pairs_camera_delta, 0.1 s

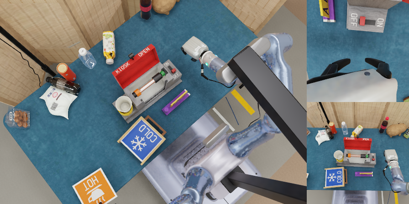R 176 -228 1202, 0 22 98, -69 -71 15, 33, tips -2 74 130, 0 129 137, -11 89 83, -29 88 79, -49 93 78. L -253 479 1159, -54 -81 22, 1 25 97, 3, tips 7 80 130, 10 109 135, 16 85 84, 33 86 78, 51 92 73. Camera 1292, 1 -22 -98

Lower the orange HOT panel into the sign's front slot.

R: position x=+0 y=+0 z=+0 rotation rx=+0.0 ry=+0.0 rz=-0.1 grip=-2 thumb thumb_x=+0 thumb_y=+0 thumb_z=+0 index index_x=+0 index_y=+0 index_z=+0 ring ring_x=+0 ring_y=+0 ring_z=+0 | L: position x=+2 y=+2 z=+1 rotation rx=-0.3 ry=+0.4 rz=-0.1 grip=-3 index index_x=+0 index_y=+0 index_z=+0 ring ring_x=+0 ring_y=+0 ring_z=+0 little little_x=+0 little_y=+0 little_z=+0
